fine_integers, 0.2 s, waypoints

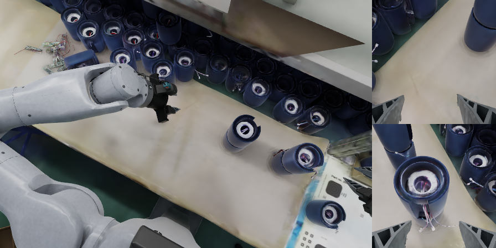R 390 -355 306, 26 56 -79, 91 -42 0, 40. L 374 171 238, 37 -39 -84, -77 -64 -4, 46. Camera 153 19 1008, 22 11 -97, 45 -89 0
38981,-35481,30550,-22601,-14421,-7749,4021,37431,17102,23782,25586,-12204,7807,4582

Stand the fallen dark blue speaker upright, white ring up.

38983,-35466,30543,-22602,-14398,-7762,4042,37646,23738,22357,26899,-9813,8508,4654
